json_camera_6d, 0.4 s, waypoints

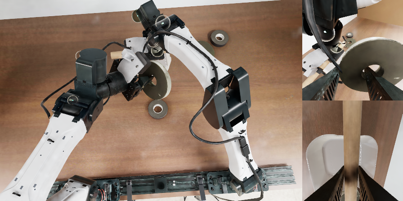R -10 -189 791, -22 0 98, -11 -99 -2, 26. L -16 -83 609, 71 -34 61, 58 78 -24, 46. Camera 791, -1 -31 -95
{"right": {"position": [-0.010, -0.189, 0.791], "rotation": [-0.970, 0.113, -0.216, -0.110, -0.994, -0.024], "gripper": 0.026}, "left": {"position": [-0.016, -0.083, 0.609], "rotation": [0.393, -0.529, -0.752, 0.580, 0.777, -0.243], "gripper": 0.046}}

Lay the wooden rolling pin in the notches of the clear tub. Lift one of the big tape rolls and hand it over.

{"right": {"position": [-0.012, -0.189, 0.807], "rotation": [-0.967, 0.127, -0.221, -0.125, -0.992, -0.025], "gripper": 0.000}, "left": {"position": [-0.016, -0.083, 0.609], "rotation": [0.393, -0.529, -0.752, 0.580, 0.777, -0.244], "gripper": 0.000}}
